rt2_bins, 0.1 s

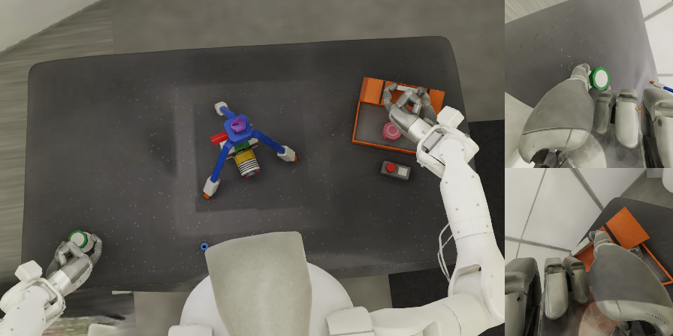R 582 -406 168, 94 -28 -18, -28 -96 1, 49, tips -52 -69 198, -50 -126 197, -23 -77 97, -4 -81 91, 15 -88 82. L 303 442 57, 88 13 -45, 15 -99 0, 59, tips -51 64 200, -49 135 199, -21 75 100, -1 76 94, 18 83 84. Camera 75 26 1538, 24 -2 -97, -10 -100 0

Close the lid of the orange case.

0 124 129 128 128 126 128 140 128 128 128 128 128 128 128 128 128 128 128 128 128 128 128 128 128 128 128 127 128 96 128 128 128 128 128 128 128 128 128 128 128 128 128 128 128
